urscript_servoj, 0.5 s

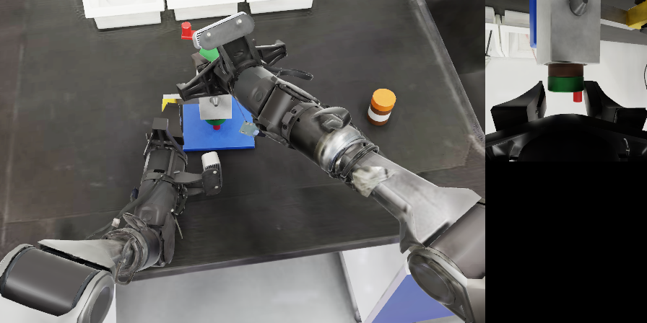R joints 32 131 -112 -41 14 45, 585 16 210, 86 34 -38, -36 93 0, 40. L joints -27 133 -67 -15 -63 97, 541 90 126, 97 -23 1, -1 -1 100, 20. Camera 13 50 819, 52 -7 -85, -14 -99 0
servoj([0.5559, 2.2865, -1.9603, -0.7097, 0.2489, 0.7852]) # right
rq_move(140) # right
servoj([-0.4747, 2.3147, -1.1657, -0.2629, -1.0989, 1.6986]) # left
rq_move(198) # left

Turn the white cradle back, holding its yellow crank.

servoj([0.5587, 2.2913, -1.9663, -0.7076, 0.2627, 0.7796]) # right
rq_move(146) # right
rq_move(206) # left
